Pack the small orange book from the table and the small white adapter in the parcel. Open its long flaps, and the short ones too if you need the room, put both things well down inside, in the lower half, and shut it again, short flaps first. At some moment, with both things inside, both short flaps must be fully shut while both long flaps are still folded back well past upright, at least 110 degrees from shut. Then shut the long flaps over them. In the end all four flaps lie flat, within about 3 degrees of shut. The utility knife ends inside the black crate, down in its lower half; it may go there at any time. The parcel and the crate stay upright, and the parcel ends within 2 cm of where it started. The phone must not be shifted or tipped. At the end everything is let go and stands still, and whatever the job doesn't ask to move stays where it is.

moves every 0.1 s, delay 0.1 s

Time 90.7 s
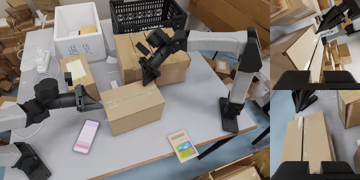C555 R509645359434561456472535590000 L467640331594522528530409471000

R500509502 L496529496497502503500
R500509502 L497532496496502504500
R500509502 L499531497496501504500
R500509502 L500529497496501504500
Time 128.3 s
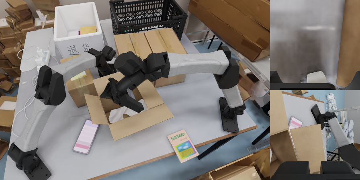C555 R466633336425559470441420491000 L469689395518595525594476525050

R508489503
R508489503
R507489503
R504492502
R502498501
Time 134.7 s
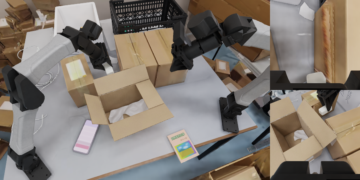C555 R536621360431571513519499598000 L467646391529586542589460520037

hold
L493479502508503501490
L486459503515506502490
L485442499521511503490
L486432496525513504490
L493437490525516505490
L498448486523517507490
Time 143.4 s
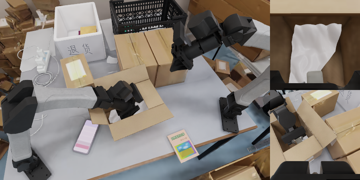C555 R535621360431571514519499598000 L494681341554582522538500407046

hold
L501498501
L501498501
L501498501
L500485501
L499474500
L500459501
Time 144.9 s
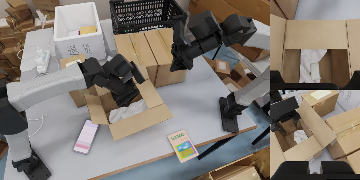C555 R535621360431571514519499598000 L491645340549585519538499407046

L525461483512507491500
L523489479511508496500
L524492476512509497500
L522492478514509497500
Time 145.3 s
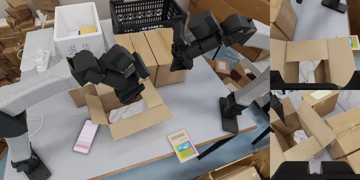C555 R535621360431571514519499598000 L500630333560577523531504405046

L517494484514507498500
L517496482515508498500
L520496481516508497500
L517496483514507498500
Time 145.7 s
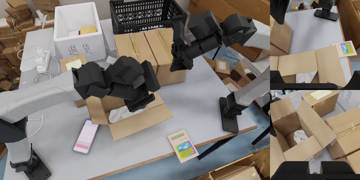C555 R535621360430571514519499598000 L511628325568568527522517404046

L518497482515507498505
L522500482517507498505
L520505485516506499500
L521514483516506502500
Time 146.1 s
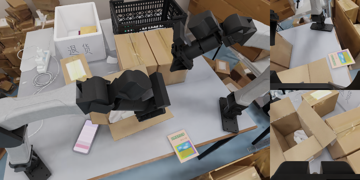C555 R535621360430571514519499598000 L519624318575558530517527405051

L525522485517506503500
L524526487517505504500
L523531485517505505500
L523532485518504505500
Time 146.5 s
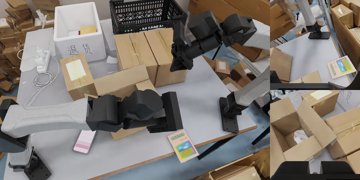C555 R535621360430571514519499598000 L529626310580550532511540409051

L523531486518504505500
L521536485519503506506
L520539485519503507506
L519540486520502507500
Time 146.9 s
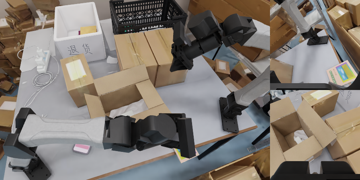C555 R535621360430571514519499598000 L539632303583544535507554416056

L516542485520501508500
L514543484521501508500
L512540484520501508500
L510539483521500508500
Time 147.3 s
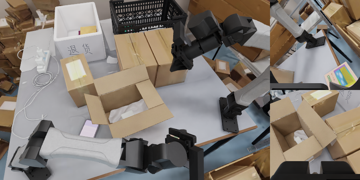C555 R535621360430571514519499598000 L547644295583539540503568426058

L508538482521500508500
L508534482520499507500
L507530480521499505500
L507525479521499503500
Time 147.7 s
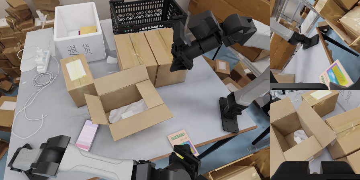C555 R535621360430571514519499598000 L551658287582537545497580440058

L504520481520499504500
L502523482521498504500
L503525482522498503500
L501523487520498504500
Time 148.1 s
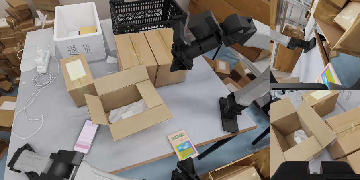C555 R535621360430571514519499598000 L554667278582528550497589455058

L498530492522497506500
L498529496522497504500
L498526500520497504500
L496525505518496506500
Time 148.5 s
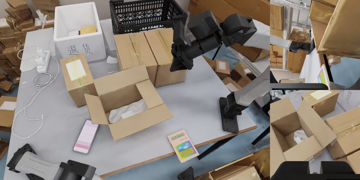C555 R535621360430571514519499598000 L555677273582518554498596471058

L496519507515497505500
L496512507513497504500
L497509507511498503500
L497508506509498503500
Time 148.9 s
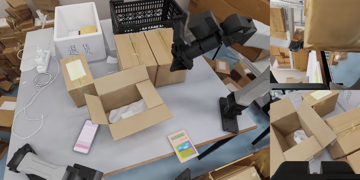C555 R535621360430571514519499598000 L554685275581512558496599484058

L497509506508498503500
L497509505507498502500
L498509505507498502500
L498509505507499502500
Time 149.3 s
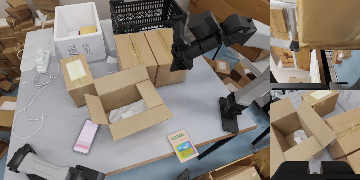C555 R535621360430571514519499598000 L554687275580509559496599490058

L498507504506499502500
L498505504505499503500
L498502504503499502500
L499500504
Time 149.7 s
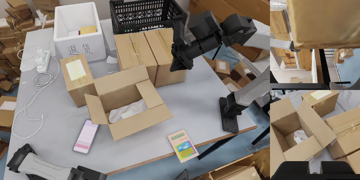C555 R535621360430571514519499598000 L554690276580508559495600494058

L499500504
L499499504
L499500503
L499501503
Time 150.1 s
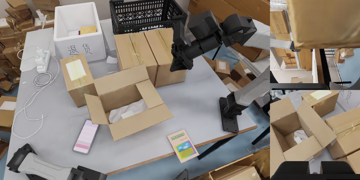C555 R535621360430571514519499598000 L554689276580507560495600495058

L499501503
L499502503
L499502502
L499502502
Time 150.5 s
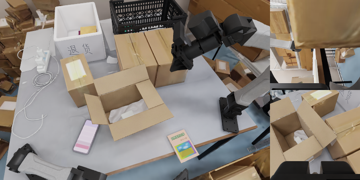C555 R535621360430571514519499598000 L553689276580507560495600495058

L499502501
L499502501
L499502500
L499502500
L500502500
L502503511
L505503521
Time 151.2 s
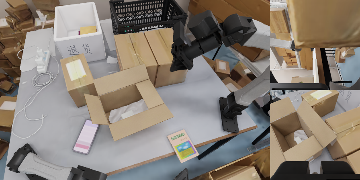C555 R535621360430571514519499598000 L553689277580507560495600495058

L508504529
L510505532
L511505529
L512505525501503501500
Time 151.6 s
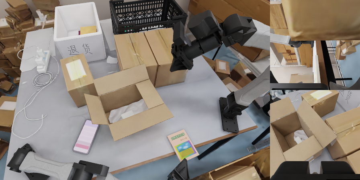C555 R535621360430571514519499598000 L555689288577507564495600495058

L511503512501504500500
L510499501500505499500
L509494494500505498461
L509490491500505498461
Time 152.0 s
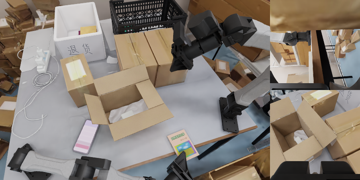C555 R535621360430571514519499598000 L555693294576508564493600496050

L508490492500504498476
L507491492500503498500
L505498493499503500506
L503498495
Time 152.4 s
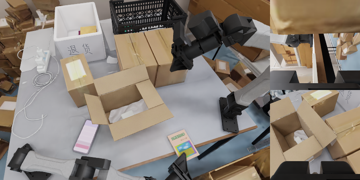C555 R535621360430571514519499598000 L557691294578507562494600497019

L502497497
L502496498
L501496499
L501497499
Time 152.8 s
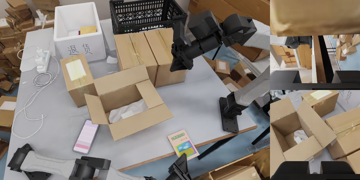C555 R535621360430571514519499598000 L557691293579508561493600496017

hold
hold
hold
L499498499500500500491
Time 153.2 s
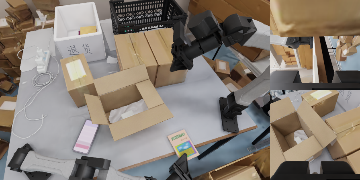C555 R535621360430571514519499598000 L558690293579507561494600496017

L499497500500500500491
L499493500500500500489
L499490500500500500492
L499483500500500500493
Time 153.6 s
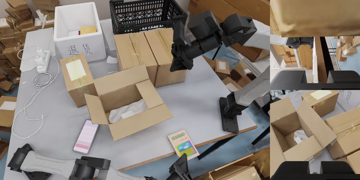C555 R535621360430571514519499598000 L558690293579507561495600496008

L498476500500500500493
L498468500
L498459500
L499445500
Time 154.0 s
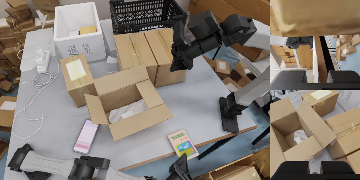C555 R535621360430571514519499598000 L557689293579509561491600496007

L500434500500500496493
L500423500499500495493
L499419500499500495493
L498436500500500496493
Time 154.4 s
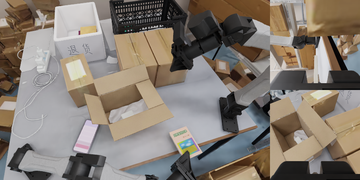C555 R535621360430571514519499598000 L558677293578510561490599496007

L497457500500500496493
L496477500
L496487500
L496487500
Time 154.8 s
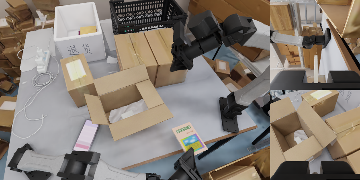C555 R535621360430571514519499598000 L558666293579508561494600495007

L496487501
L497485500
L499483500
L500484500
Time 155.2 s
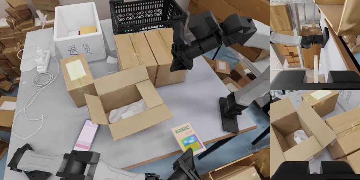C555 R535621360430571514519499598000 L557667293579509561493600495007

L500490500
L500498500
L500504500
L500505500
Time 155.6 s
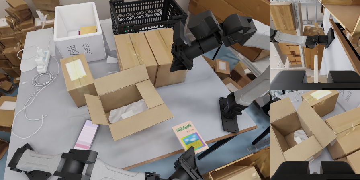C555 R535621360430571514519499598000 L558662293579507561495600495007

L500505500
L500505500
L500505500
L500505500
L500505500
L500505500
L500505500
L499487491493502497493
L498469482487505494493
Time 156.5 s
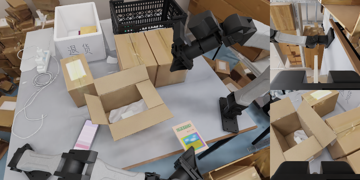C555 R535621360430571514519499598000 L557663293579508561493600496007

L495447476480507489493
L493421473475508482493
L496427482479505481493
L492428488478504481493
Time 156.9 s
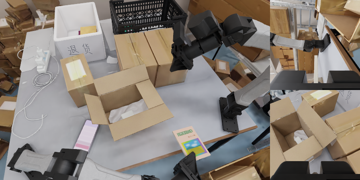C555 R535621360430571514519499598000 L556653285583515554494598482007

L487439490477505486493
L482441494474506487493
L478432499472505485493
L474427507471504483493
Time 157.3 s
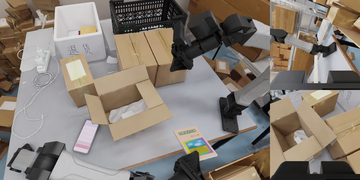C555 R535621360430571514519499598000 L550633281587519546501592461007

L470428514470503483493
L467437526470501486493
L466447534470499488493
L469460535472498489493
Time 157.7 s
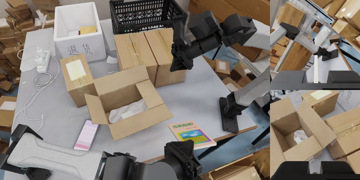C555 R535621360430571514519499598000 L540614286589520540508580441007

L472469531474498490493
L474477526477498492493
L474482525478498493493
L472483527478497494493
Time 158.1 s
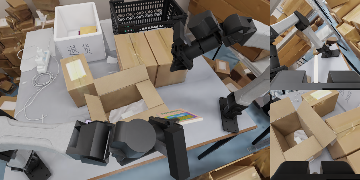C555 R535621360430571514519499598000 L531604297589524539515565425007

L472483528479496494493
L471483529479494493493
L469484528479494493493
L471487526480494494493
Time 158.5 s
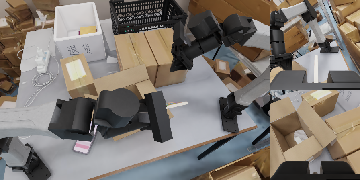C555 R535621360430571514519499598000 L521601307587530539520550416007

L471491527480493494493
L470494527480492495493
L472496524482492495493
L472499525482491495493
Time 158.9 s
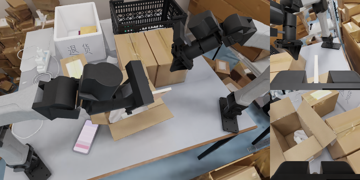C555 R535621360430571514519499598000 L511600317584536541528535411007

L471502525481490496493
L474503523483491497493
L475505524483490497493
L475507522484490497493
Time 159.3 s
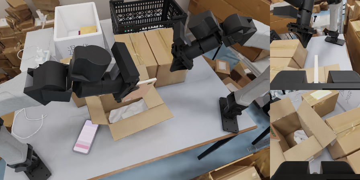C555 R535621360430571514519499598000 L502602326579543543538522410007

L476508521484490498493
L484503514488492497493
L488501510490494497493
L489501509492494497493
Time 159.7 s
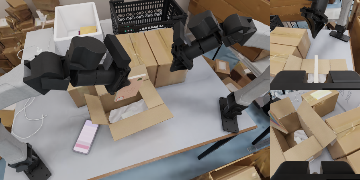C555 R535621360430571514519499598000 L496606333574550545546512412007

L488502511492494497493
L488502511493494497493
L489502509493494498493
L490500507494495498493
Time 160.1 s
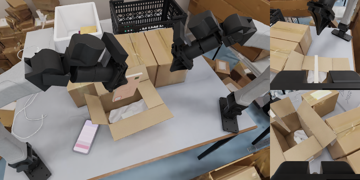C555 R535621360430571514519499598000 L493608336572553545549507413007

L492499507495495498493
L492499507495495498493
L492499508495495498493
L494498507496496497493
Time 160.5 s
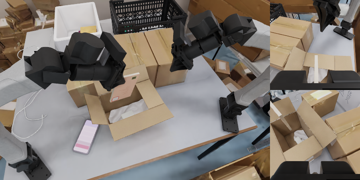C555 R535621360430571514519499598000 L491609338569556545552505415007

L496497505496497497493
L497497503497497497493
L498496502497497497493
L498497502498497497493
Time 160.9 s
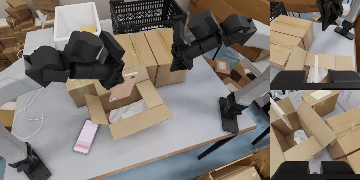C555 R535621360430571514519499598000 L490610339569556545553503415007

L498496502498497497493
L497497502498498498493
L498496502
L499496501
